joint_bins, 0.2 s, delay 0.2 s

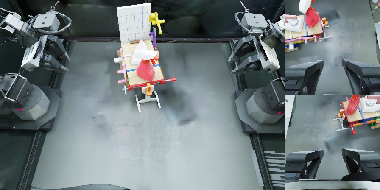R joints 2 -52 32 -2 72 3, -4 -257 315, 0 60 -80, 100 0 -1, 34. L joints -6 -49 31 5 71 -8, -5 247 317, 1 -60 -80, -100 -1 0, 34. Camera -428 0 810, 54 2 -84, 2 -100 -1

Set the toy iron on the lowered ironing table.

done
